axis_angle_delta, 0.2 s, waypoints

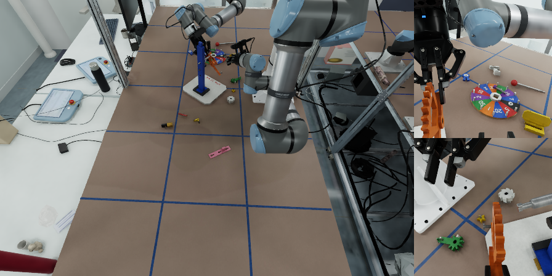R 421 -83 179, -55 39 -74, 74 64 -21, 16. L 280 -28 229, 36 -81 -46, -86 -48 17, 28. Camera 383 1114 1006, 2 -57 -82, -100 -4 0

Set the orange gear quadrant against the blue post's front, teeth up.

right position: 3.2 2.8 -0.3; rotation: 0.41 -0.63 0.66 16.0; gripper: 0.0
left rotation: -0.26 -0.70 0.67 0.1; gripper: 2.8
